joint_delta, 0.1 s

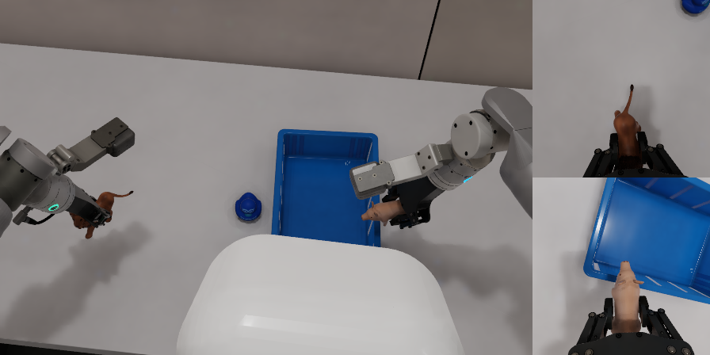R joints 65 27 -75 -61 -5 2 67, 522 -93 119, 6 35 -94, 89 40 21, 30. L joints -19 62 28 -95 -30 58 -30, 455 366 122, 38 -13 -92, -56 -82 -12, 23. Camera -99 17 1132, 54 8 -84, 15 -99 0

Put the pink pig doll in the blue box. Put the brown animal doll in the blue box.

R523443472551511513488470 L500500500500500500500477
